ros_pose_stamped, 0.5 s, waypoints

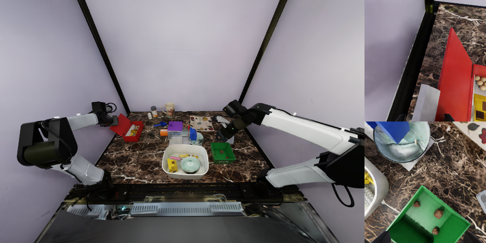R 232 -220 187, 32 24 -92, 61 -79 1, 72. L 410 516 148, 68 23 -70, 26 -96 -7, 37. Camera -170 14 643, 76 -1 -65, -1 -100 0
right_pose: {position: {x: 0.2321, y: -0.2203, z: 0.1865}, orientation: {x: -0.926, y: -0.318, z: -0.194, w: 0.063}}
right_gripper: {position: 0.0719}
left_pose: {position: {x: 0.4098, y: 0.5165, z: 0.1477}, orientation: {x: -0.914, y: -0.109, z: -0.381, w: 0.082}}
left_gripper: {position: 0.0369}

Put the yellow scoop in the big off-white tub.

right_gripper: {position: 0.0720}
left_pose: {position: {x: 0.3812, y: 0.4890, z: 0.1904}, orientation: {x: -0.929, y: -0.088, z: -0.358, w: 0.033}}
left_gripper: {position: 0.0358}
